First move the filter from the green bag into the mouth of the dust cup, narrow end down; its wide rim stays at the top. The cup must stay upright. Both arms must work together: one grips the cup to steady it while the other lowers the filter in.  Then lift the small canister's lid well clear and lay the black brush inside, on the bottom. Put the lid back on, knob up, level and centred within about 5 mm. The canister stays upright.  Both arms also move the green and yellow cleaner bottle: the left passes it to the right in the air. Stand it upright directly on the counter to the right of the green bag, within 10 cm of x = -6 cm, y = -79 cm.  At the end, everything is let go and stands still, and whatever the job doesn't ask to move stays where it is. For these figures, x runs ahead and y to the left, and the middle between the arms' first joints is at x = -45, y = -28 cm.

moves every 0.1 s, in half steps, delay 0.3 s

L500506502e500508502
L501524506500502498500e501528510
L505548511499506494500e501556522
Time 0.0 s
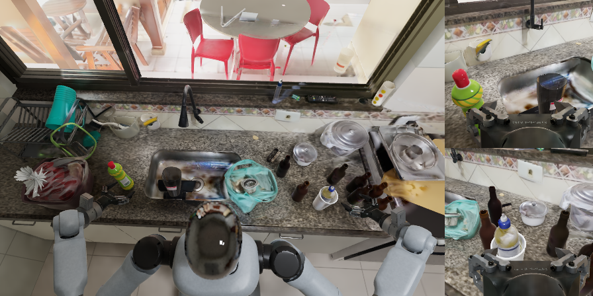C558 R645768348466557575591500541102e615741224 L385766362535556575590502456102e381738220

L515570520501510492500e503580536
L528586531501512490500e504594550
L547598538497518490500e506602564
L564602546495522493500e506602580
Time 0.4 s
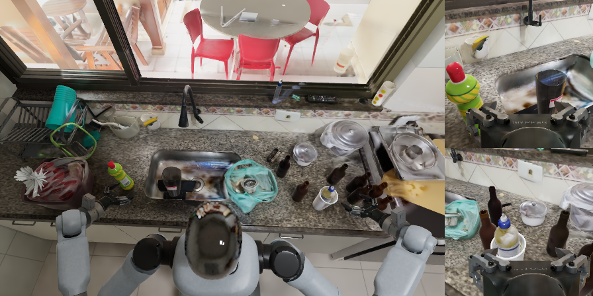C558 R645768348466557575591500541102e615741224 L386773364538556574588501453102e381746224

L579598554495526495500e507596590
L589590553496530497500e508584594
L587578549496530501500e508568592
L576562543496526502500e506552582
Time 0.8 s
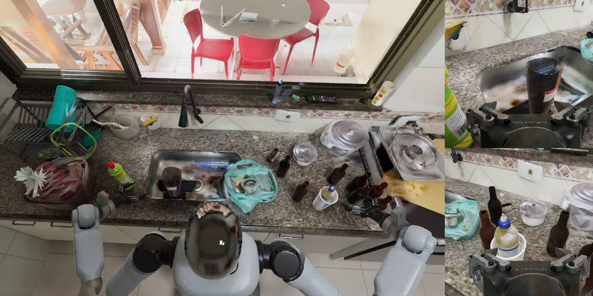C558 R645768348466557575591500541102e615741224 L396793372550556566581496442102e382765237

L561544533496520502500e504536566
L537526520498512502500e503520542
L515510508e500508518
L502502502
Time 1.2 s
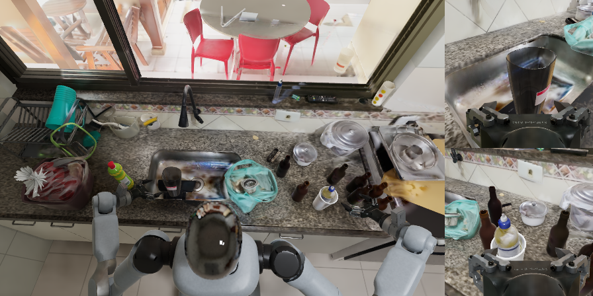C558 R645768348466557575591500541102e615741224 L413808381561558553569494427102e384778253

hold
hold
hold
R490482501
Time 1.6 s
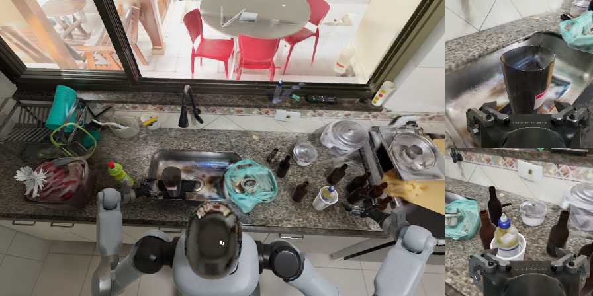C558 R645768348466557575591500541102e615741224 L416810382563559551566494425102e384780257

R480464501
R460434501e498464482
R448414503e497452478
R442408501
R442408501
R454426502e498460488
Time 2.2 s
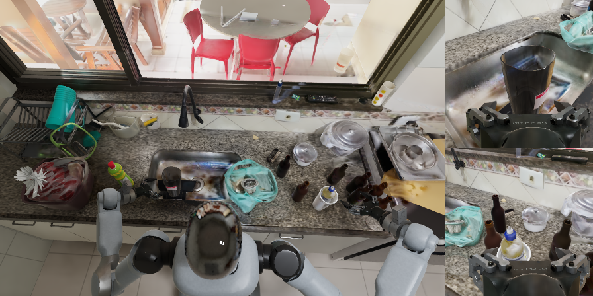C558 R640758348466557575591501540102e615738222 L416810382563559551566494425102e384780257

R466446502e498452486
R484480498
R494494499
hold
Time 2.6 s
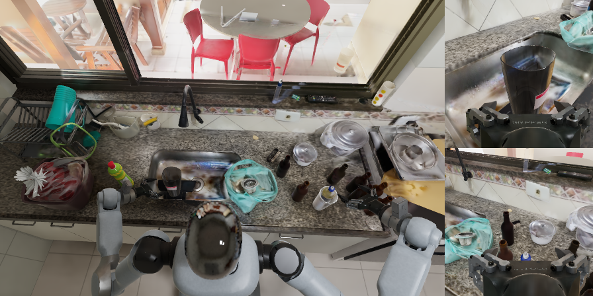C558 R631742349466557575591501541102e615731220 L416810382563559551566494425102e384780257

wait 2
R495502505500498502500e502500504
R476508521501492504500e514500516
R453518546499484508500e531500538
R428526568497476510500e546498561
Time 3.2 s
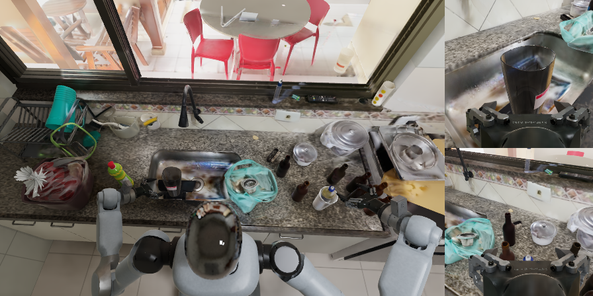C558 R629740349466557575591500541102e615728220 L416810382563559551566494425102e384780257

R404534583496468513500e556496580
R380538590494462515500e561490599
R362544590492460515500e561484615
R349550582488458514500e556476628
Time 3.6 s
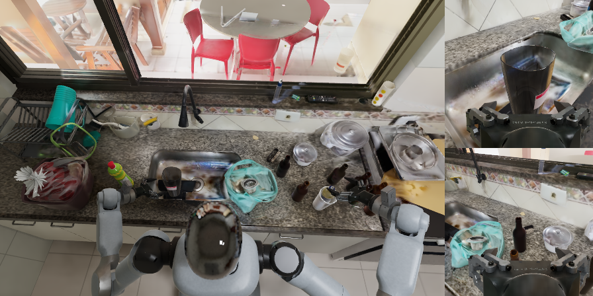C558 R618744359454556569585506552102e621728228 L416810382563559551566494425102e384780257

R339556569483456510500e548466641
R336560555481456506500e537454651
R340564538478458501500e524444654
R351576521475462495500e507438654
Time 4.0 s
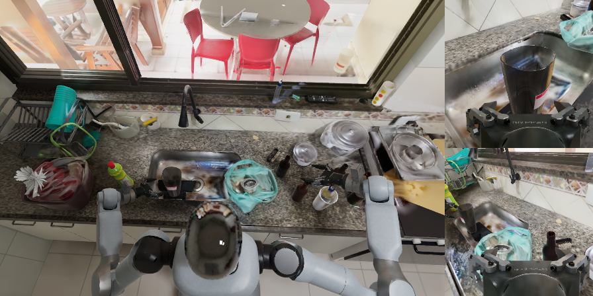C558 R589753376431554548566519573102e632724251 L416810382563559551566494425102e384780257

R370578506475466491500e491426650
R395578497476470485500e476418642
R418578490477474481500e462418632
R442578485479478478500e452418617
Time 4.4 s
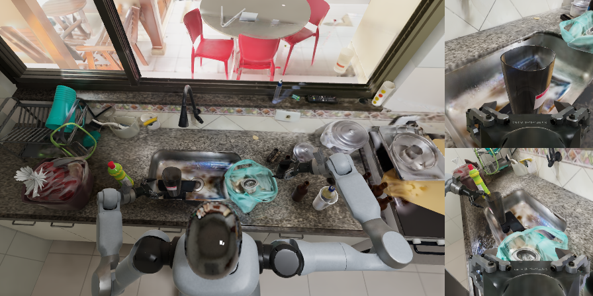C558 R558766382421558518543532584102e636713281 L416810382563559551566494425102e384780257

R466572486483482476500e444422602
R487564490487488475500e442428584
R499552492489492477500e444438568
R507540495491494479500e452450552
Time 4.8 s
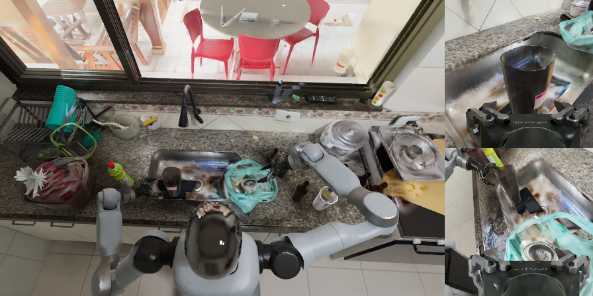C558 R542781380427569495533541585102e629697306 L416810382563559551566494425102e384780257

R510528499496496482500e462464537
R508514503499498490500e476476521
R506504501e489490509
R504500501
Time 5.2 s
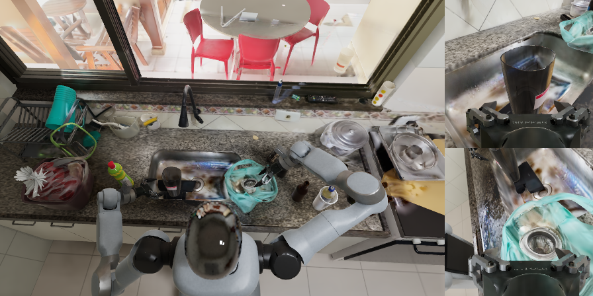C558 R541791378439578486534542584102e619686318 L416810382563559551566494425102e384780257

hold
hold
hold
L506506503
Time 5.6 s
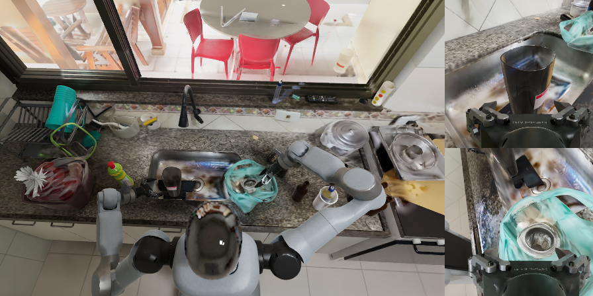C558 R542793378441579485535542584102e616684320 L416810382563559551566494425102e384780257

L513512506
R496506499500500500460 L517518510e484484500
R490510497500500500460e489492511 L517520510e478480499
R487514492500500500460e488492514 L517524506
R491512489498498500470 L515518506
R487512490498498500482 L513512508500500498500
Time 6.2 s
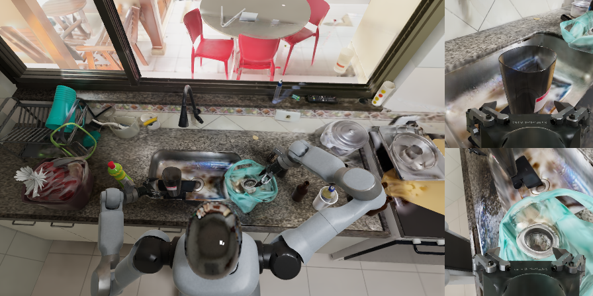C558 R541793378441579486535541584085e616683321 L418812384563559551566495425102e383779258

R483518490500500500491 L513514510
R478520489 L513516510e493496507
R478518485 L511514511e489492505
R482516486 L509512507
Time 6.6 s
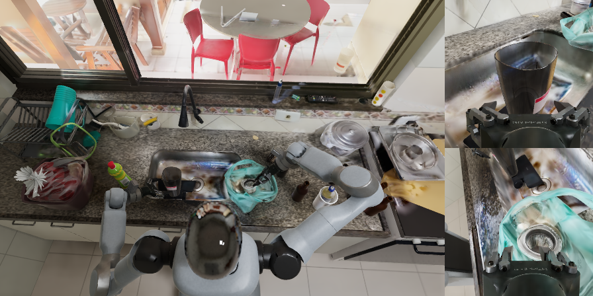C558 R539795377441580486535541584047e614683323 L422815385563559550565494425102e382779258

R484514488 L511510507
R485514492e490498513 L509508509
R485514492e490498513 L507508507
R491516491 L507508507
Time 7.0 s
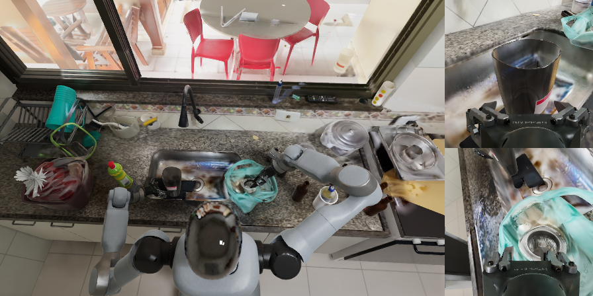C558 R536798376441580486535541584046e614684324 L424818387564559550565494425102e381778260

R491514491 L507506507
R491512493 L505506505e490492503
R489510493 L503506506e488490503
R489510493 L502508504
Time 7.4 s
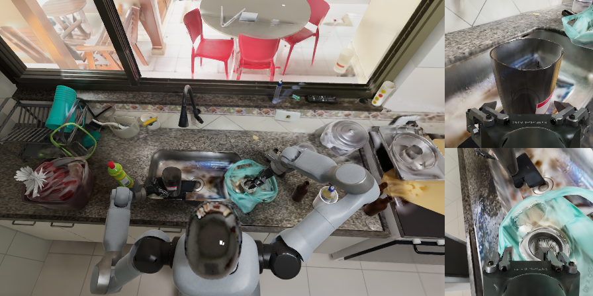C558 R534801375441580486535541584046e613684326 L426820388564559550565494425102e381779261

R491510493 L504506503
R491508493 L505502505
R491508493 L505504505
R491508493 L505504505
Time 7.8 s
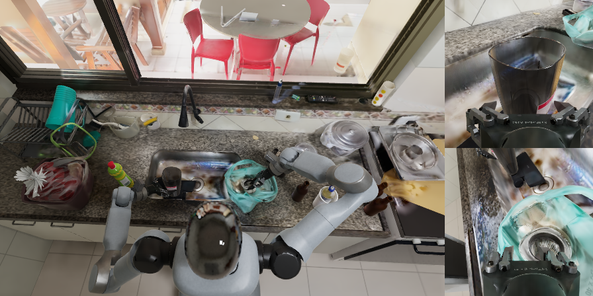C558 R533802375441580486535541584046e612684327 L427821389564559550565494425102e380778262

R491510493 L502506504e490492503
R489510493 L502504504e488490503
R489510493 L502506502
R491508493 L504506503
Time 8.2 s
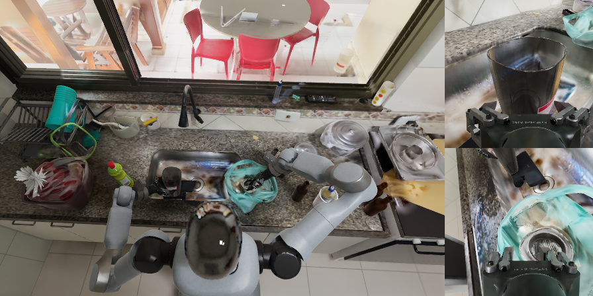C558 R532804374441580486535541584046e612685328 L428821390564558550565494425102e380779262

R493506495 L502504504
R493504495
R496502497
R496502497
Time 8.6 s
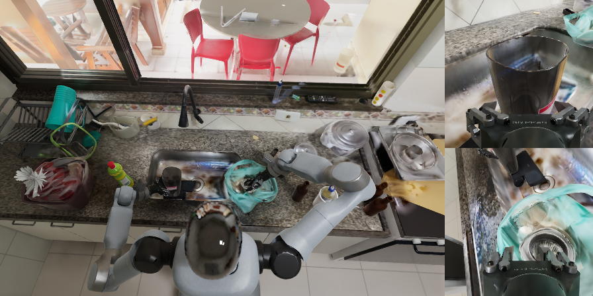C558 R531805374441580486535541584046e612686328 L429822391564559550565494425102e379778263

R498502496
R498502496
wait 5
R500500500500500500461 L500500500500500500476
R500498498500500500461 L500500502500500500476
R500498498500500500472 L500500502500500500481
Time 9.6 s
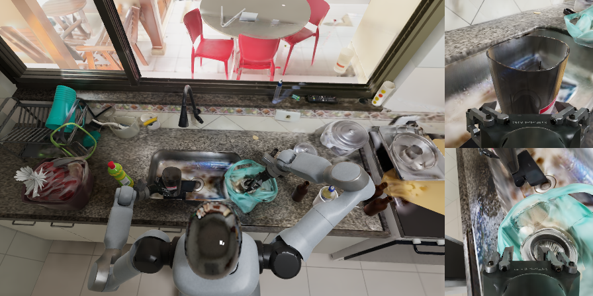C558 R530806374441579485535541584046e611686329 L429822391563559550566494425102e379778263

R502500498500500500484 L500500502500500500485
R502488502500500500484 L500500500500500500484
R499476504500500500485 L500500500500500500484e488488502
R497468510 Le486486502
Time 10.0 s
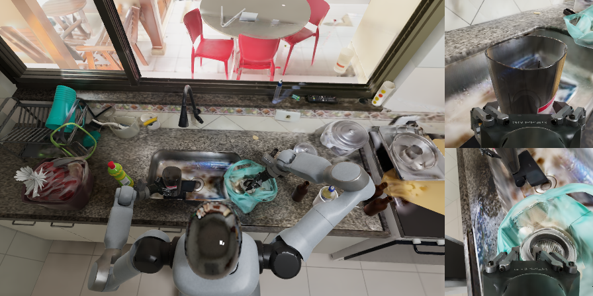C558 R530806373441579485534541584023e611686329 L429822391564559550566494425094e379778263

R495468511
R493470509
R491470505
R488468503
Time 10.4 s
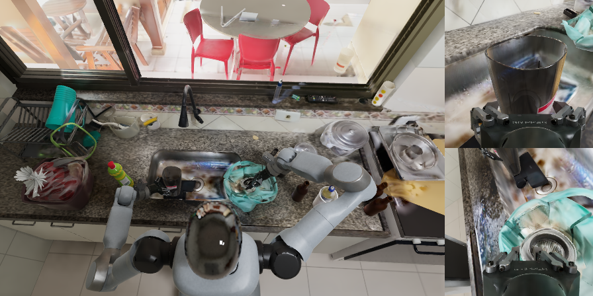C558 R530802374441579485534542584023e611684328 L429822391563559550566494425094e378776263

R488468503
R488468503e484472498 Le486486502
R486468504e482468498 Le484484502
R490470503
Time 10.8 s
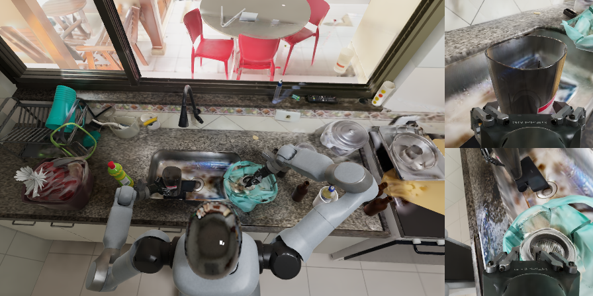C558 R528796375441579485535542584023e611681326 L429822391564558550566494425094e378776263

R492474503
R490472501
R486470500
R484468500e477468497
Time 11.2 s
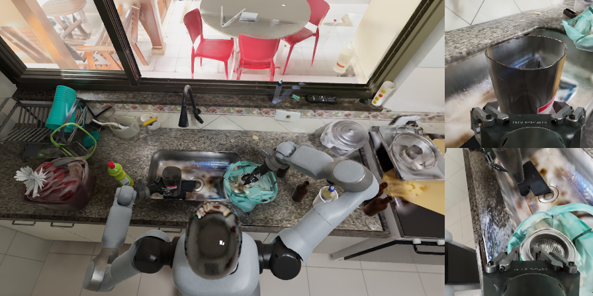C558 R526791375441579485535542584023e609677326 L429822391564559550566494425094e376775263

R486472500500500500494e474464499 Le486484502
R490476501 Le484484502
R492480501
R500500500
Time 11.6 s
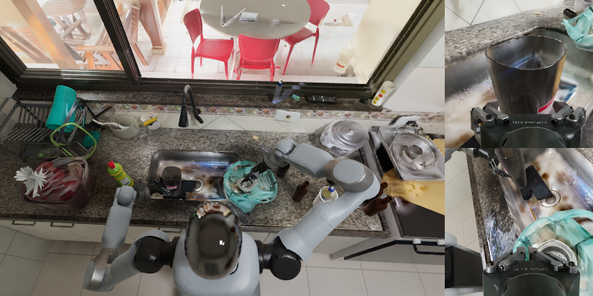C558 R523785375440579485535542584006e607673325 L429822391564558550566494425094e376774263

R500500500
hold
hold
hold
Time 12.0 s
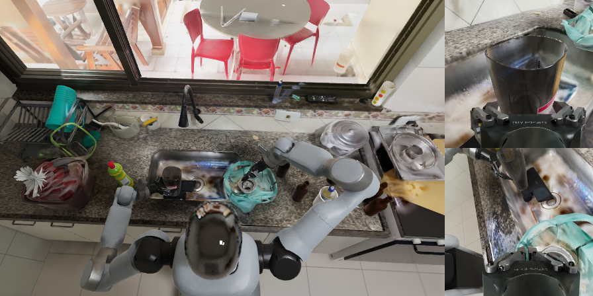C558 R522783376441579485535542584006e605670324 L429822391564559550566494425094e375773263

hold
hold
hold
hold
